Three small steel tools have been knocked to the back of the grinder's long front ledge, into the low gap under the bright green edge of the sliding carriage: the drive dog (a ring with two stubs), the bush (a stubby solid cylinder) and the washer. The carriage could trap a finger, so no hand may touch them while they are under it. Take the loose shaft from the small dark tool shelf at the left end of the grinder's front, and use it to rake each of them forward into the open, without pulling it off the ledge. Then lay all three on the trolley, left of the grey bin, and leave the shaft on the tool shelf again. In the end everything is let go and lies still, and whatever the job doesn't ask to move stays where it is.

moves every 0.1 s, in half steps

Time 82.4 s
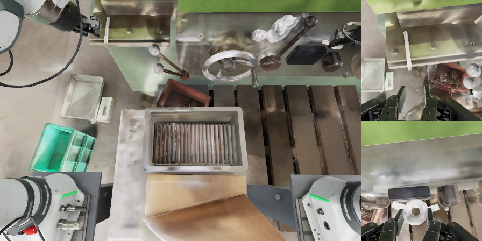C573 R626632352506592538599499486041e616494248 L435616355505592539599500486034e396493240

R422470426481492499490
R414480436484482500490
R411486446485474500490
R410490450488468501490
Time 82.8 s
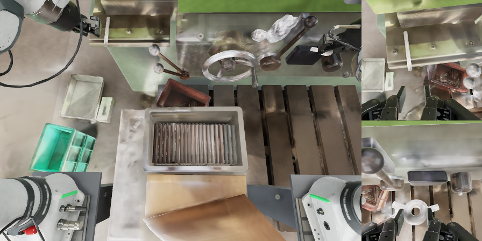C573 R613630345505595529600497495041e612493238 L435616355505592539599500486034e396493240

R411492454488464501490
R411492454488462501490
R409492456486462502490
R408492459486462502490
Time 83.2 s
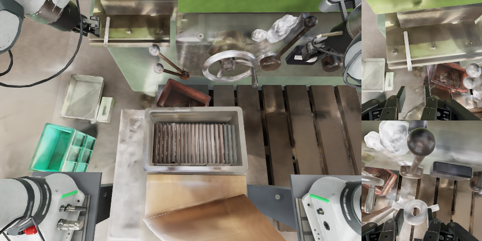C573 R601630340502597524599496511041e611493235 L435616355505592539599500486034e396493240

R406490461486462502490
R404488466486460502490
R402488467486460502490
R399490465486462504490
